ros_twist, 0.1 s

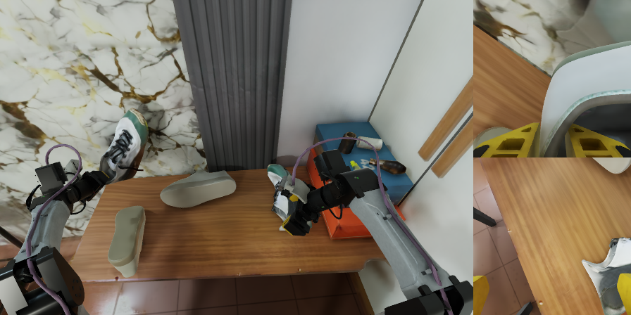R 305 -171 256, 23 56 -80, 89 -45 -6, 94. L 510 439 217, 81 -20 -55, 26 -72 64, 17. Camera -56 4 872, 69 -5 -72, -8 -100 -2

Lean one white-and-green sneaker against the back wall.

right_twist: {linear: {x: 0.000, y: 0.000, z: 0.000}, angular: {x: -0.01, y: -0.02, z: -0.02}}
right_gripper: {position: 0.094}
left_twist: {linear: {x: 0.009, y: 0.062, z: -0.060}, angular: {x: -0.48, y: -0.03, z: 0.57}}
left_gripper: {position: 0.000}
